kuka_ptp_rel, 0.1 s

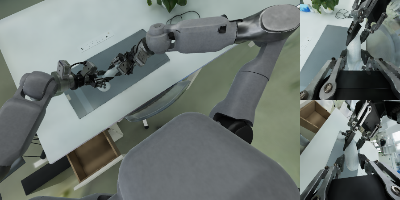R joints -117 -34 86 112 36 -2 -31, 493 -29 262, 34 66 -68, 69 32 65, 42. L joints 139 43 -109 -97 -74 28 41, 489 -8 257, 7 -76 -65, -99 -14 6, 38. Camera 96 19 915, 26 -17 -95, -56 -83 0

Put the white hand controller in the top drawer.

R: PTP_REL {A1 0.09, A2 0.18, A3 0.03, A4 0.00, A5 -0.01, A6 0.05, A7 -0.17}
R: GRIP(80.6)
L: PTP_REL {A1 -0.01, A2 -0.04, A3 0.05, A4 0.00, A5 -0.02, A6 0.00, A7 -0.02}
L: GRIP(0.0)
